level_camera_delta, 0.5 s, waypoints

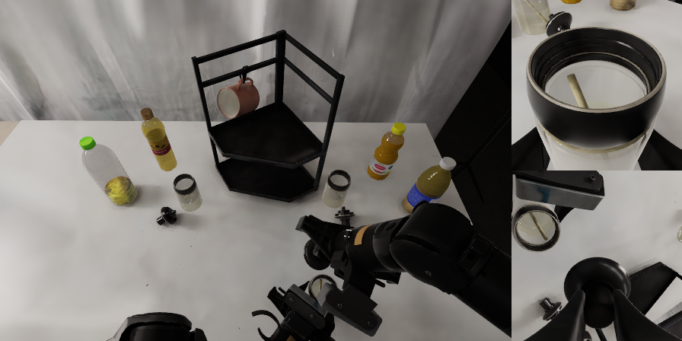R 104 470 191, -27 91 33, -85 -38 36, 22. L 117 667 172, 59 41 70, 76 2 -65, 62. Camera 717, -2 79 62, 100 3 0

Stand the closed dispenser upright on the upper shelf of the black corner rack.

R515562482479493482496 L503511497499502499459
